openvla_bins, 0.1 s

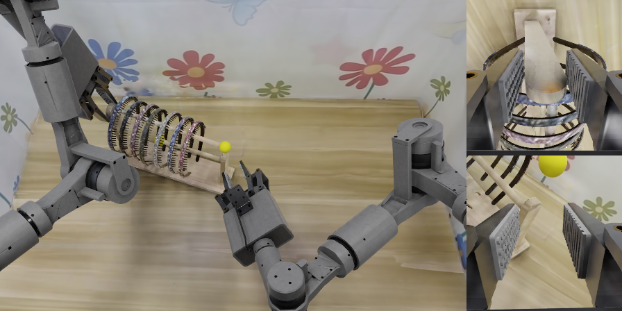R 6 38 794, -22 -54 81, 83 -55 -14, 32. L -266 -98 830, 18 40 90, 32 -89 33, 32. Camera 878, 0 -49 -87

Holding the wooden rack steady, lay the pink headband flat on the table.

112 136 128 132 116 112 101 128 128 128 128 128 128 88
